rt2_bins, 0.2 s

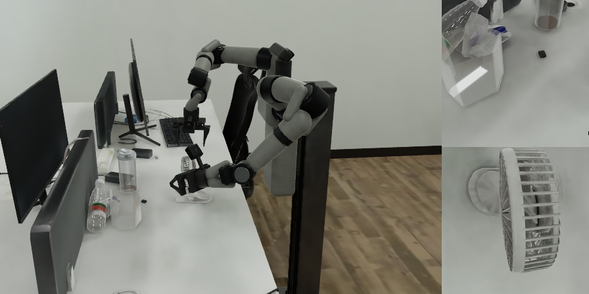R 364 -10 243, 1 -1 -100, 99 -17 1, 89. L 409 243 206, 60 -72 -34, -77 -64 0, 89. Base. Camera 469 1735 864, -11 -93 -34, -99 12 0

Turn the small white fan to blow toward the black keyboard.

0 127 122 110 127 133 133 1 128 128 128 128 128 128 2 128 128 128
